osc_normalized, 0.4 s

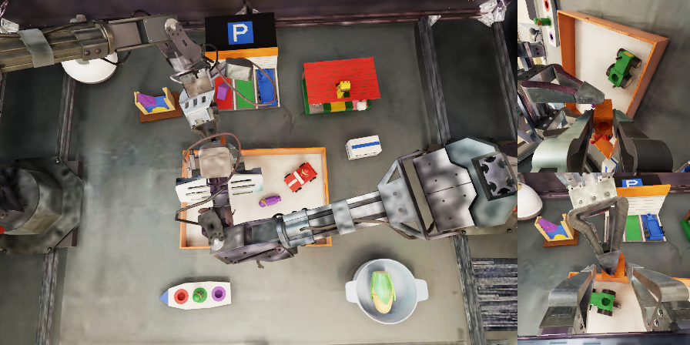R 81 66 104, 87 12 -48, 11 -99 -5, 40. L 96 69 103, -63 -30 -71, 72 12 -69, 19. Camera -108 -17 725, 22 1 -98, -4 -100 -2

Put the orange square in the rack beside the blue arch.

[-0.056, 0.000, 0.033, 0.000, 0.000, 0.000, -0.27, -0.001, -0.004, 0.000, 0.000, 0.000, 0.000, 0.71]
